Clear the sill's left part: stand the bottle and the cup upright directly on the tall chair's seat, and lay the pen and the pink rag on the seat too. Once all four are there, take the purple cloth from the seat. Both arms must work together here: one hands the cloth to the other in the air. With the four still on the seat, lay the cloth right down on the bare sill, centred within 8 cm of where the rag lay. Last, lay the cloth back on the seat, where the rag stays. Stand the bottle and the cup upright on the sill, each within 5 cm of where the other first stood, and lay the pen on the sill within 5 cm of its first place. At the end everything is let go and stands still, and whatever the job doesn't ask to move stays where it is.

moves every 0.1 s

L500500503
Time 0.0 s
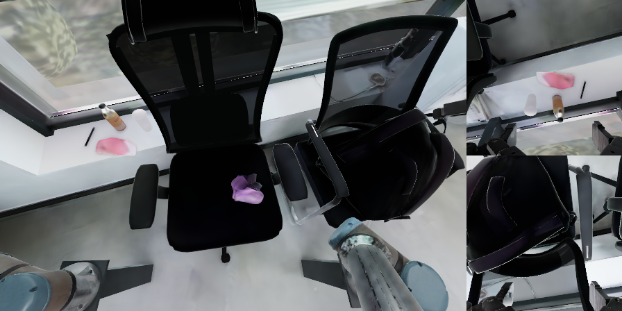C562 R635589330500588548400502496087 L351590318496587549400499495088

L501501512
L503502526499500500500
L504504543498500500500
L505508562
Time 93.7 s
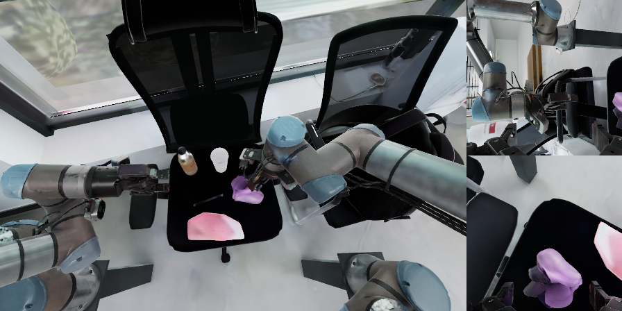C562 R531660309500600499419500441087 L464616293596526511474597497087

R478563521
R470596527
R468618526
R475598519
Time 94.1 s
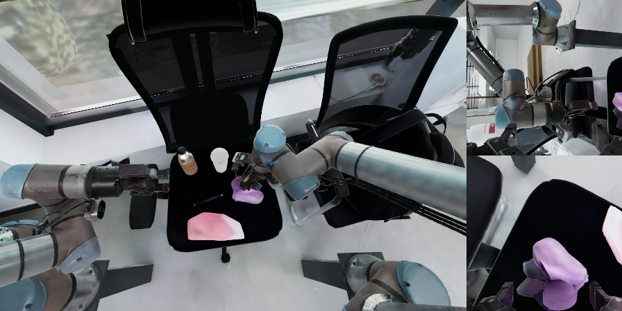C562 R524680315500600499419500441087 L464616293596526511474597497087

R479595513
R486576507
R491554503
R495534501
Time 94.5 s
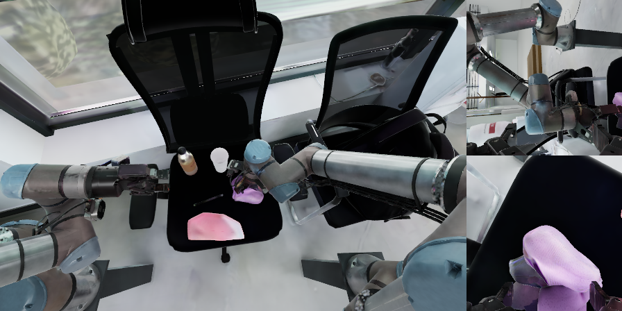C562 R520699318500600499419500441087 L464616293596526511474597497087

R498518500
R499509500
R500504500
R500502500
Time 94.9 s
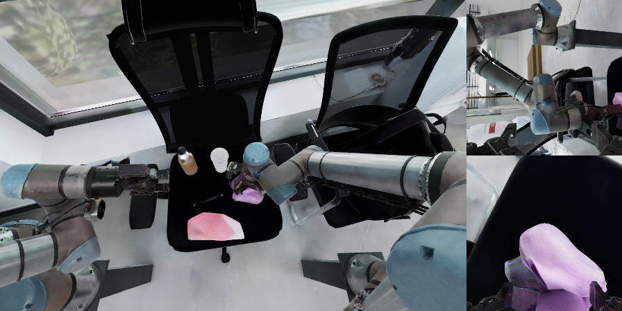C562 R520702318500600499419500441087 L464616293596526511474597497087

hold
hold
hold
hold
R500501500500500500468
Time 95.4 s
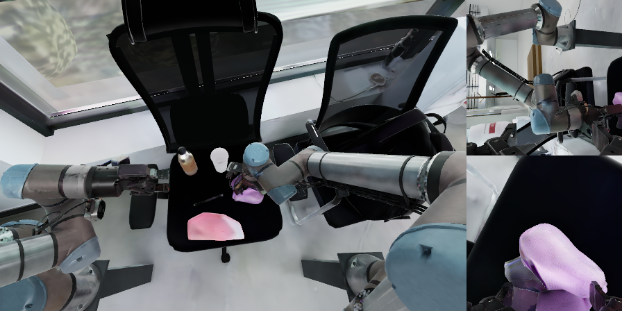C562 R520703318500600499419500441087 L464616293596526511474597497087

R500502500500500500468
R499502500500500500468
R499503500
R499504500500500500479
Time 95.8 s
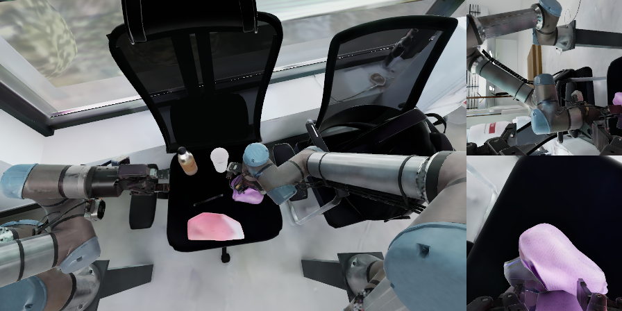C562 R520703318500600499419500441059 L464616293596526511474597497087

R499504500500500500494
R499504500
R499504500
R499504500
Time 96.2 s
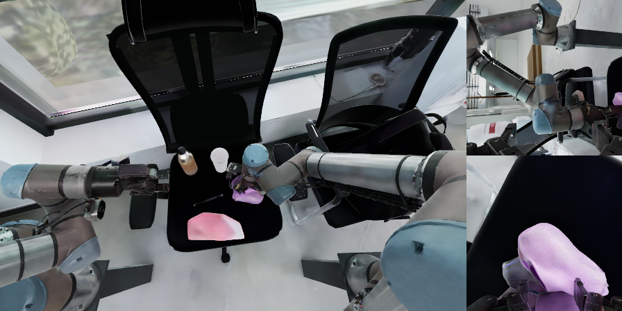C562 R520704318500600499419500441056 L464616293596526511474597497087

R499504500
R499504500
R499504500500499500500
R499504500
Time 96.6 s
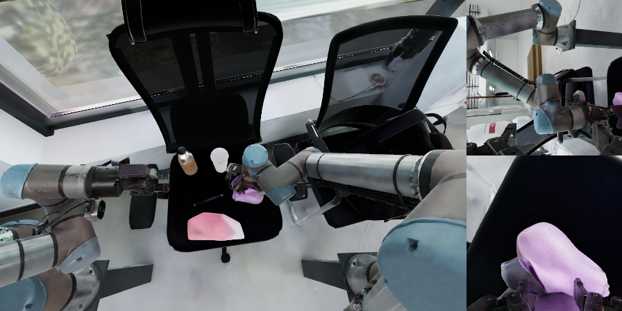C562 R519705318500600499419500441056 L464616293596526511474597497087

R499503500
R499503500
R499504500
R500504500
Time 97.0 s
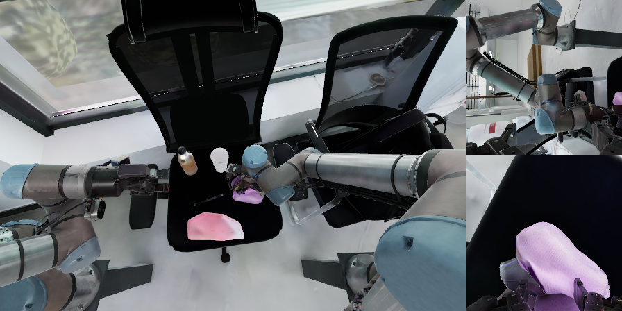C562 R519706317500600499419500441056 L464616293596526511474597497087

R500504501
R500504500
R500504500
R500504500
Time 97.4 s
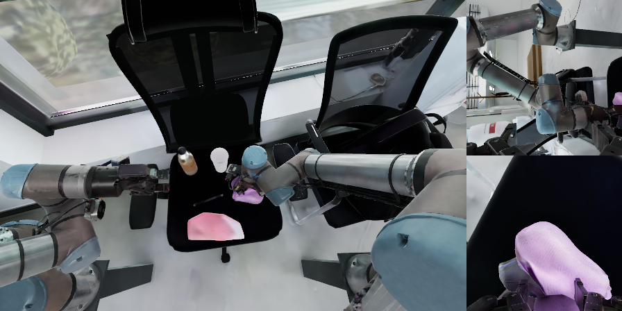C562 R519707317500600499419500441056 L464616293596526511474597497087

R500504500
R500504500
R500504500
R500504500
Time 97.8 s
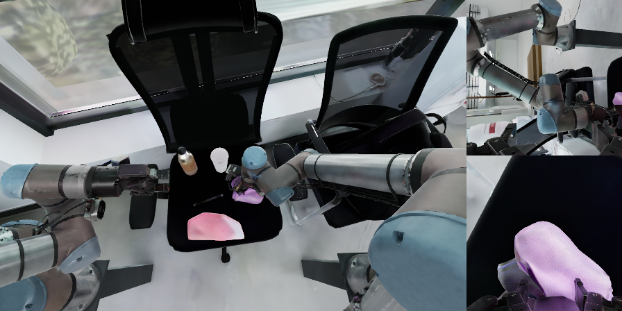C562 R519708317500600499419500441056 L464616293596526511474597497087

R500504501
R500504501
R500504500
R500504500
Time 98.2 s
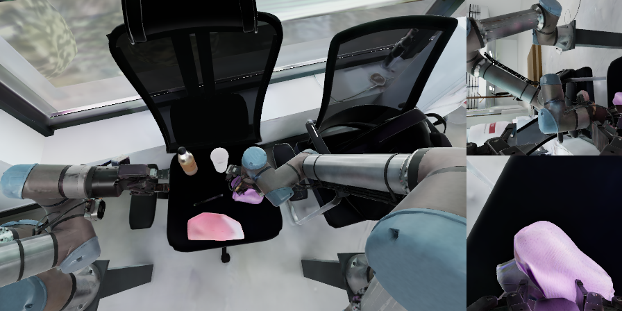C562 R519709317500600499419500441056 L464616293596526511474597497087

R500504500
R500505500
R500505500
R500504500
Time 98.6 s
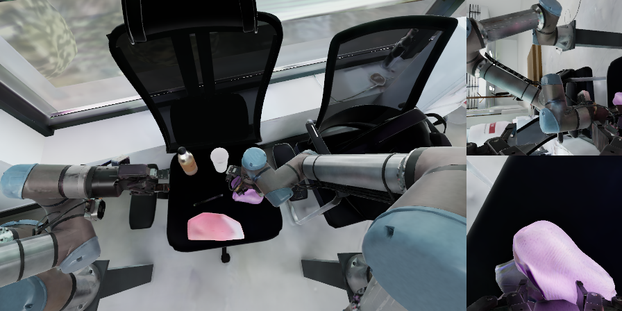C562 R519710317500600499419500441056 L464616293596526511474597497087

R500502500
hold
hold
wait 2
R500500500500500500460
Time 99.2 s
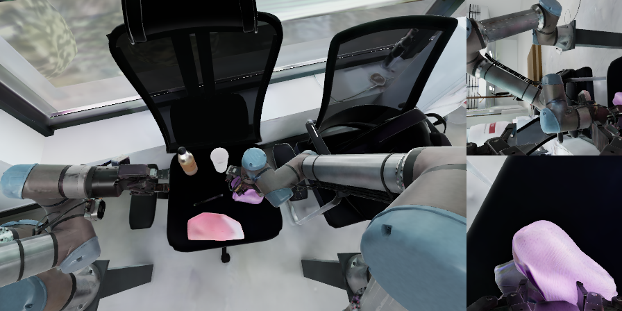C562 R519710317500600499419500441056 L464616293596526511474597497087

R500500500500500500460
R500499500500500500460
hold
R500499500500500500460
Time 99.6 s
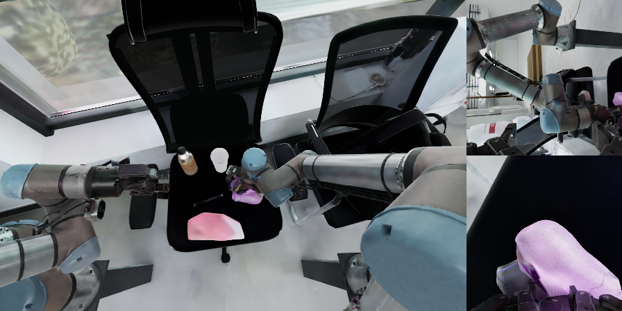C562 R519710318500600500419500441038 L464616293596526511474597497087

R500499500500500500463
R500499500500500500463
R500499500500500500463
hold
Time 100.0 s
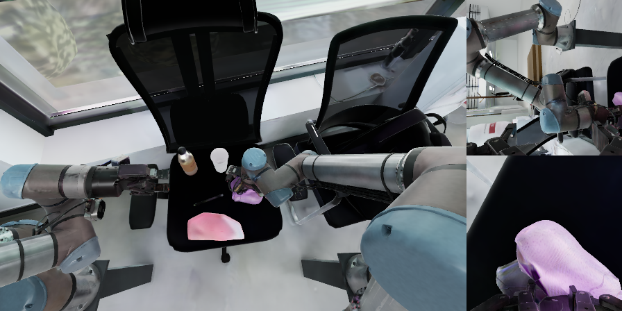C562 R519710318500600500419500441037 L464616293596526511474597497087

hold
hold
hold
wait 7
R500495500496500499490
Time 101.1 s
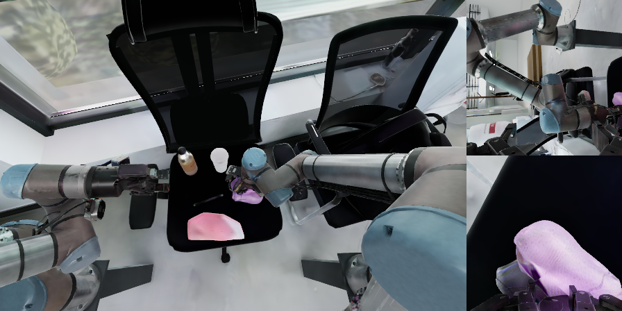C562 R519710318500600499419500441037 L464616293596526511474597497087

R500490499491500499490
R500481499484500498490
R501474499477500498490
R500457498479505498490
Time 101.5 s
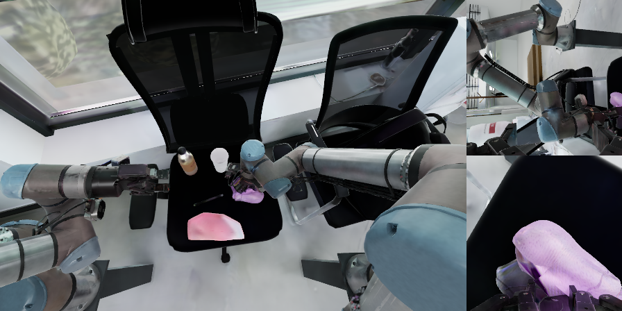C562 R519706317502599488420494441037 L464616293596526511474597497087

R499443496483509499490
R497435493489517499490
R495433491494524499490
R494435489498528499490
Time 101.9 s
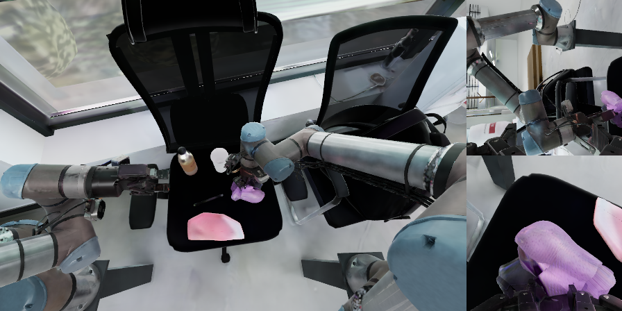C562 R518692315500597477413489452037 L464616293596526511474597497087

R494438489500531499490
R493440489501532499490
R493441488501533499490
R493442488501533499490
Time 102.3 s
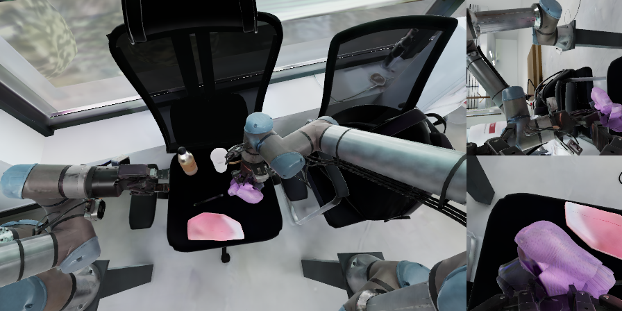C562 R517678313495597478403490476037 L464616293596526511474597497087

R493443488501533499490
R493443488501533499490
R493444488501533499490
R493444488501534499490
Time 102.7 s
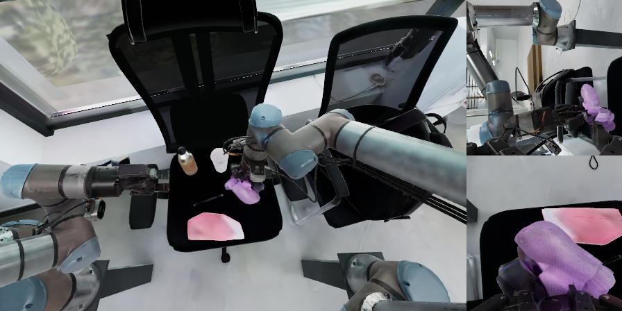C562 R515664310491598481400491503037 L464616293596526511474597497087

R492444488501534499490
R492444488502534499490
R492444488502533499490
R493444488502533499490
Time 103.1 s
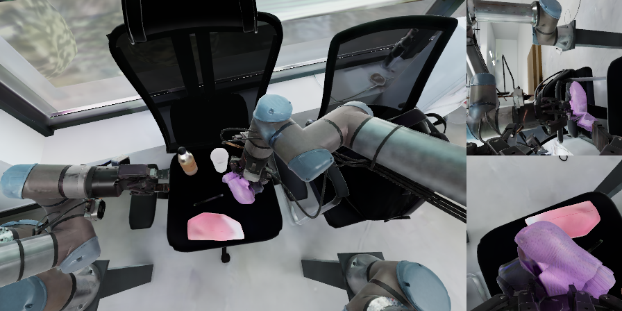C562 R513650307487598485405492531037 L464616293596526511474597497087

R493444488501533500490
R493443488501533500490
R493442488501533500490
R493441487501533499490
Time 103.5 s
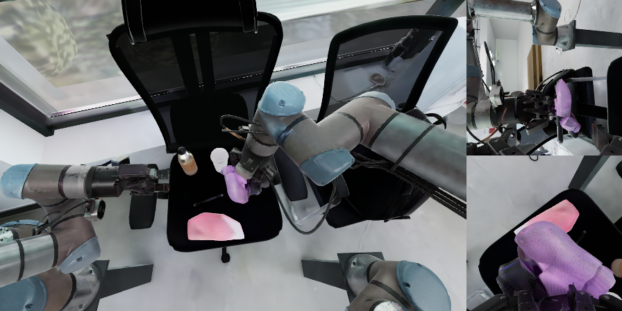C562 R512637304484598490417492556037 L464616293596526511474597497087

R493440487501533499490
R494444488501531499490
R494448489501528499490
R496462492501520499490
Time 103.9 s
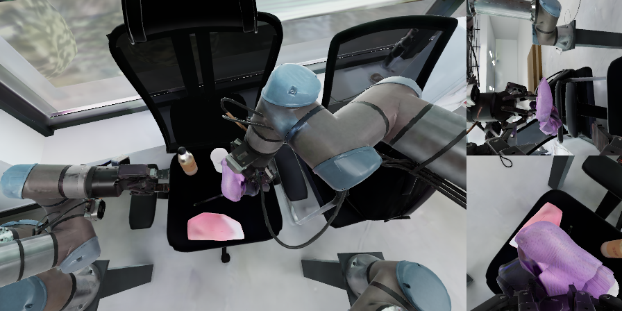C562 R510623301483598496434492575037 L464616293596526511474597497087

R497475495501513500490
R498486497501507500490
R499493499501504500490
R500497500
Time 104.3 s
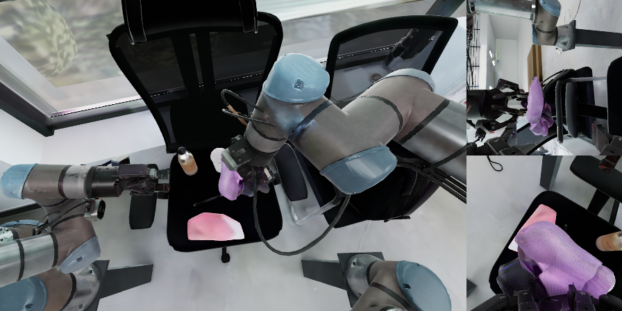C562 R509619300483598498441491580037 L464616293596526511474597497087

hold
hold
hold
hold
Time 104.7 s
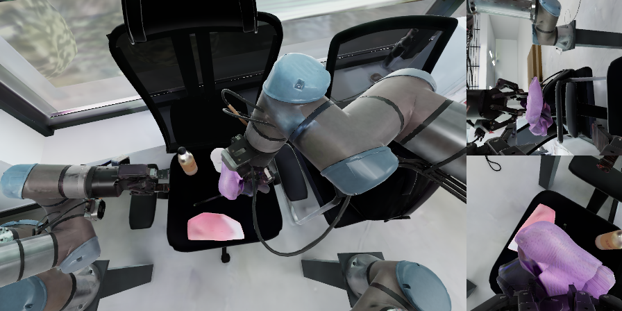C562 R510619300483598498441491581037 L464616293596526511474597497087

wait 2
L510501503
L534506508
L566513513
L594522514
L607529511
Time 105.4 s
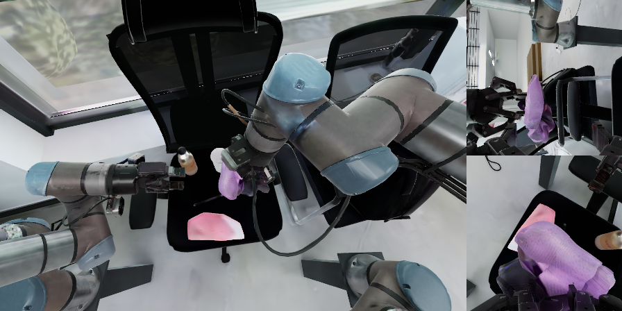C562 R509619300483598498441491580037 L473618296596526512474597497087

L596528506
L570522502
L544514499
L523508499
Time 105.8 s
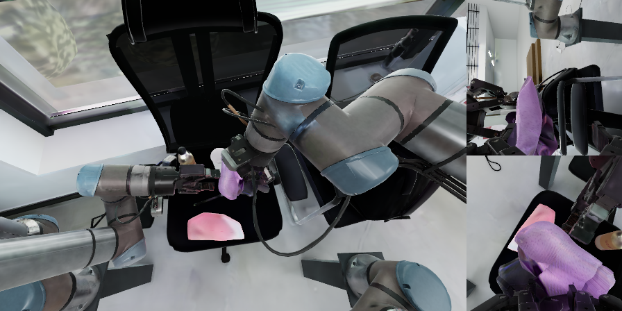C562 R509619300483598498441491580037 L495625298596526512474597497087

L511504499
L505502499
L503500499
hold
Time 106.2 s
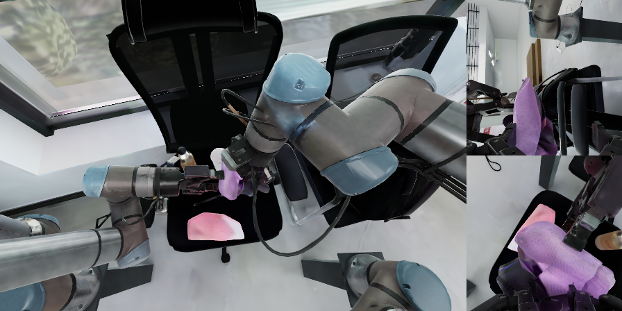C562 R509619300483598498441491580037 L497625297596526512474597497087

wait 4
L502501501
L505501501
L507502501
L509503501
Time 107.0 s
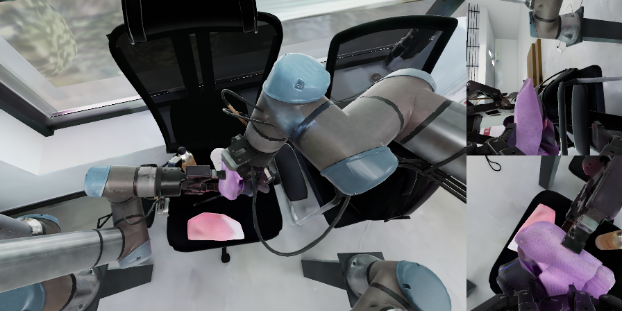C562 R510619300483598498441491580037 L498625297596526511474597497087

L509503501
L507503501
L507503501
L506502501
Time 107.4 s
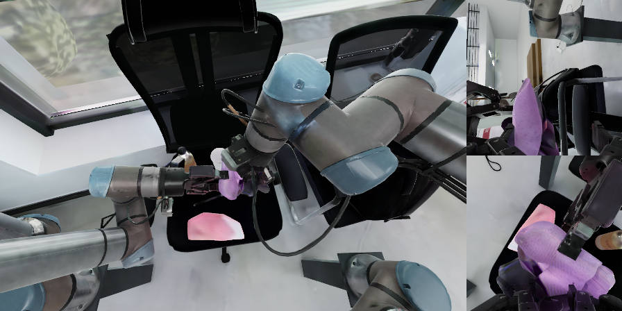C562 R510619300483598498441491580037 L500626298596526511474597497087

L506502501
L506502501
L506502501
L505502501
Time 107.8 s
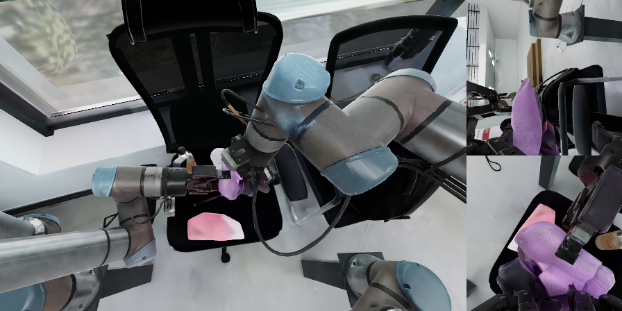C562 R510619300483598498441491580037 L501626298596526511474597497087

L505502501
L504502501
L504502501
L504502500
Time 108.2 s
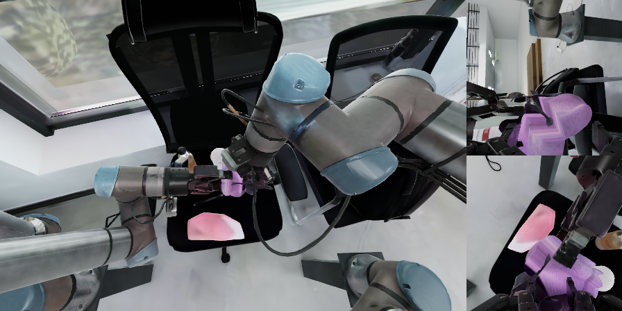C562 R510619300483598498441491580037 L502627298596526511474597497087

L504502500
L504502500
L504502501
L505501501
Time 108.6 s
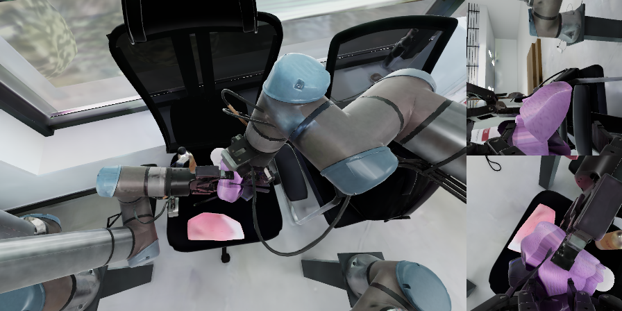C562 R510619300483598498441491580037 L503627298596526511474597497087

L504501501
L503501500500500500460
L502501500500500500460
L501501500500500500460
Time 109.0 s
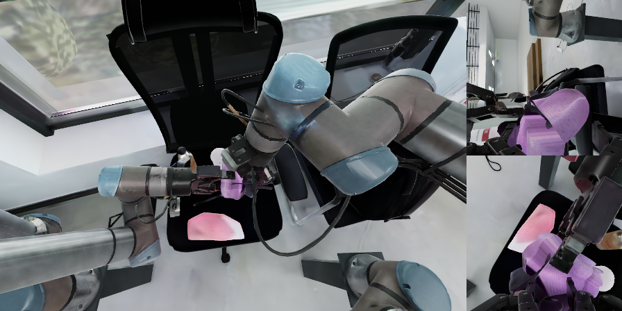C562 R510619300483598498441491580037 L504627298596526511474597497081

hold
L500500500500500500460
L500500500500500500460
L500500500500500500460
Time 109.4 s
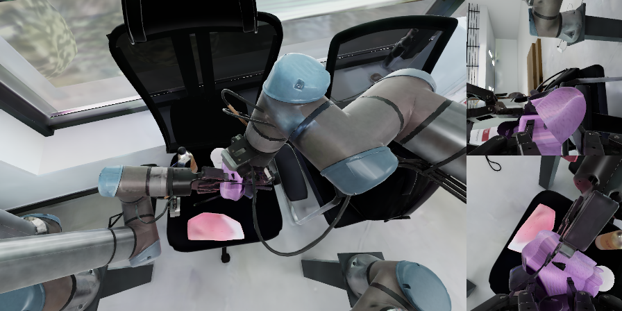C562 R510619300483598498441491580037 L504627298596526511474597497042

L500500500500500500460
L500500500500500500463
L500500500500500501477
L500501500500500501478
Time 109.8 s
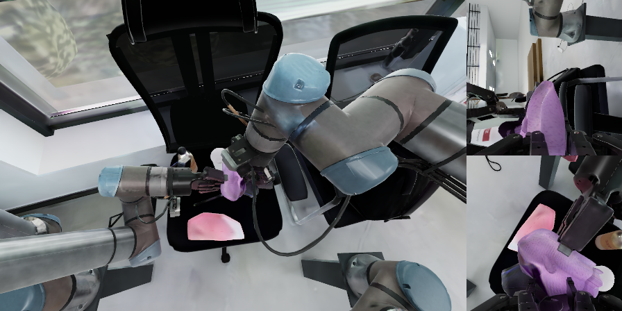C562 R510619300483598498441491580037 L504627298596525512475597497022

L500501500500500501478
hold
hold
hold
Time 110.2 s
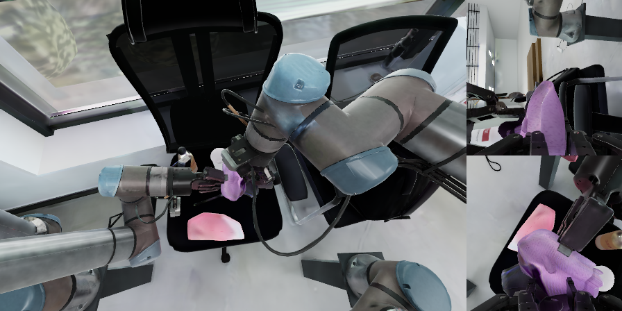C562 R510619300483598498441491580037 L504627298596526512474597497022

R499500500500500500524
R500499500500500500524
R500499500500500500524
R500499500500500500524
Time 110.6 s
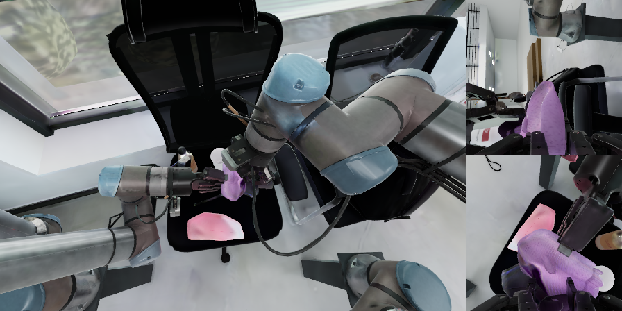C562 R509619300483598498441491580045 L504627298596526512474597497020

R504485500500500500523
R508471500499500500507 L500500500500500500482
R525456498 L500500500500500500483
R540445497 L500500500500500500483
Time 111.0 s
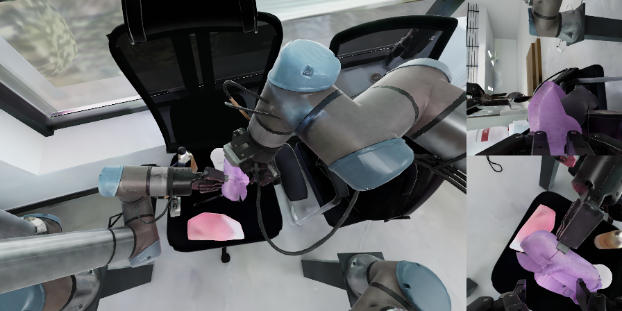C562 R512613300483598498441491580061 L504627298596526512474597497017

R557441495 L500500500500500500483
R569441493
R556456494
R560458492
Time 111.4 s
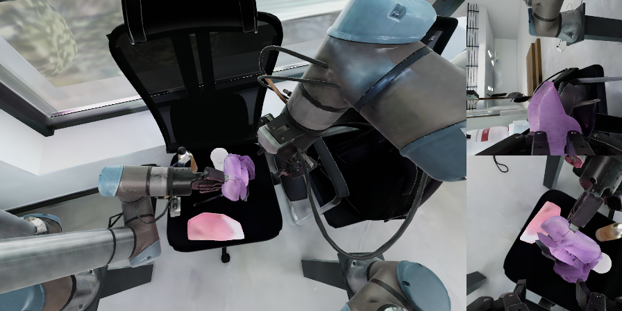C562 R526599299483598498441492580061 L504627298596526512474597497017

R564458492
R571454491
R578450491
R561461492
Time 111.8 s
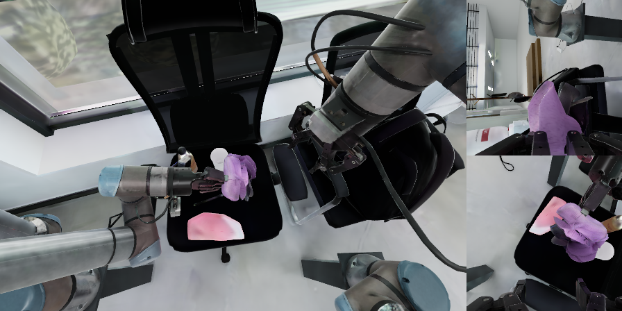C562 R542589298483598498441492580061 L504627298596526512474597497017

R557463492
R553465493
R540474494
R528482496
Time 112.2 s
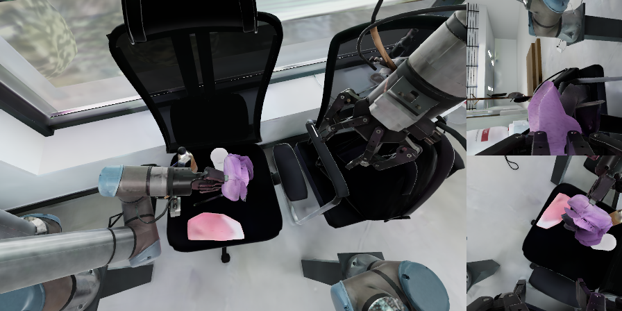C562 R555580296483598498441492580061 L504627298596526512474597497017

R516490497
R508495498
R504498499
hold
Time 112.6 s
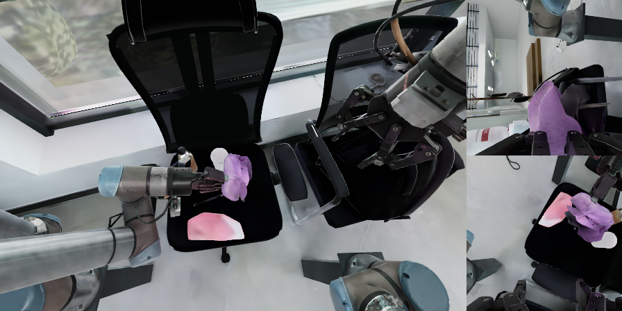C562 R558578296483598498441492580061 L504627298596526512474597497017

hold
hold
hold
hold
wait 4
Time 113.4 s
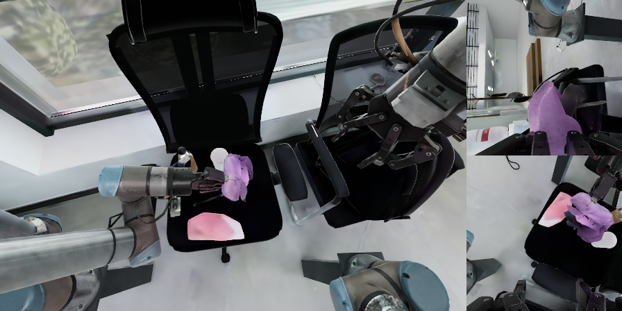C562 R558579296483598498441492581061 L504627298596526512474597497017

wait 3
L490492503500500502490
L480483505499499504490
L462472510498497508490
L446464515496496512490
L435458518496495515490
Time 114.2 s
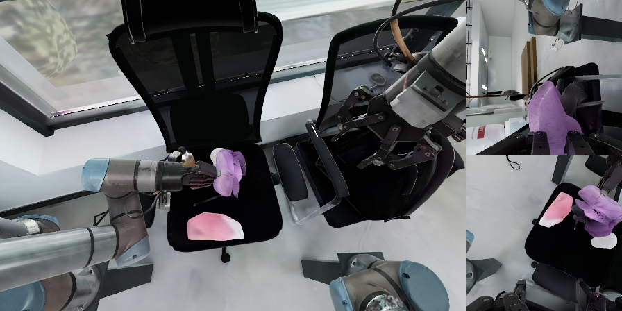C562 R558579296483598497441492580061 L499622300594530512470595495017

L427455520495494517490
L423454520495494517490
L440465515496495513490
L439463515496495513490
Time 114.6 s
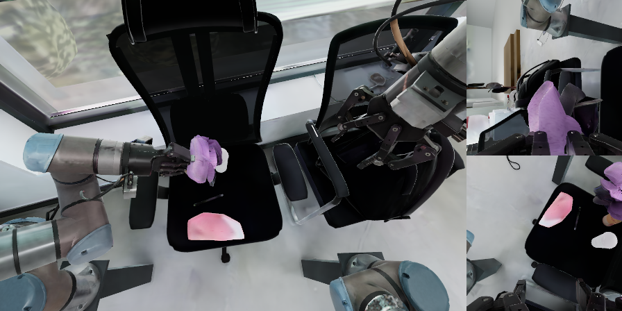C562 R558579296483598497441492580061 L480611305588545516456589489017

L438462515496495514490
L432458517495494515490
L426455519495494517490
L423453519494494517490
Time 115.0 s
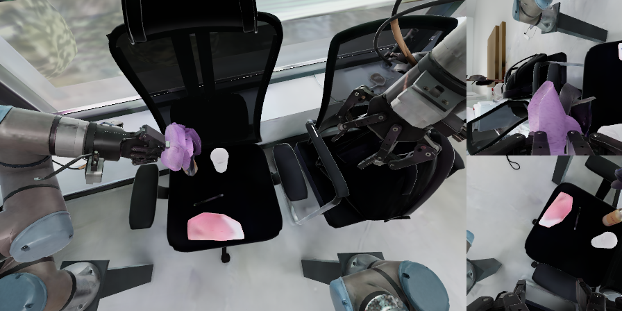C562 R558579296483598497441492580061 L465602309581556518446583484017

L440463514496495513490
L439463514496495514490
L438461515496495514490
L432458517495494516490
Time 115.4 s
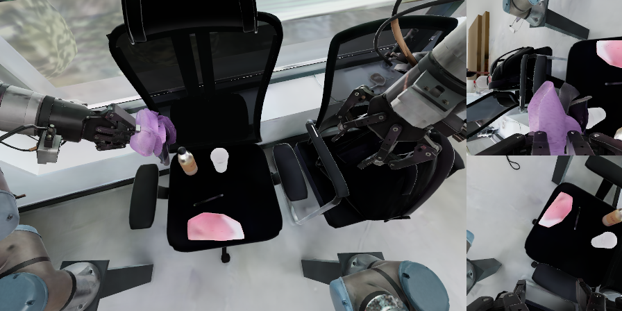C562 R558579296483598498441492580061 L450592313573566519437575478017

L426454519495494517490
L423452519494494517490
L440463514496495513490
L439462514496495513490
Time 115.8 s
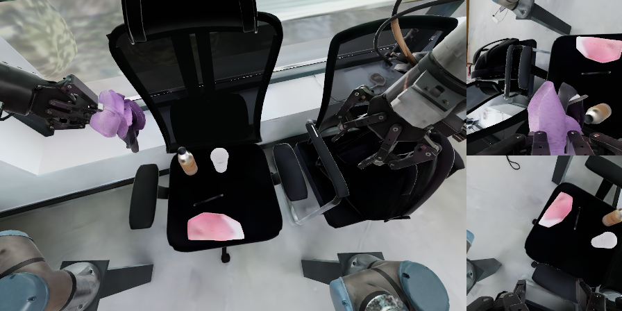C562 R558579296483598498441492580061 L433582318562576519429565472017

L438462515495495514490
L432458517495494516490
L427455519495494517490
L423453520494494518490
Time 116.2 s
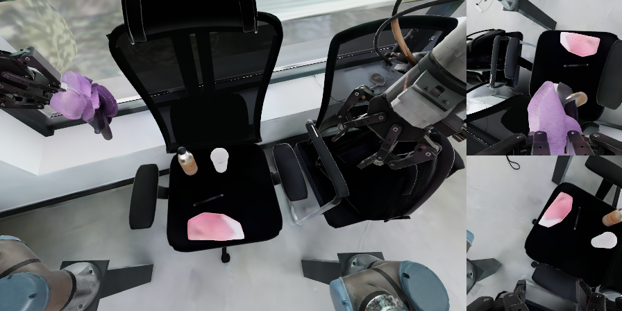C562 R558579296483598498441492580061 L420574321553583519424556467017

L440464515496495513490
L440463515496495513490
L438463515496495514490
L439463515496495514490
